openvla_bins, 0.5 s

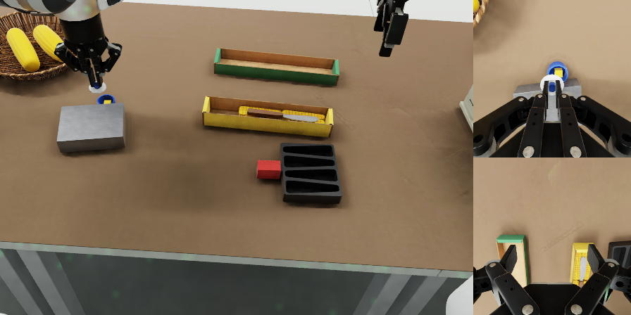R 295 -233 954, -4 67 74, -9 74 -67, 87. L -296 -164 985, -3 65 76, 100 1 3, 12. Camera 721, 4 -66 -75

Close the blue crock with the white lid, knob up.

128 128 128 128 128 128 255 134 136 136 129 119 118 0
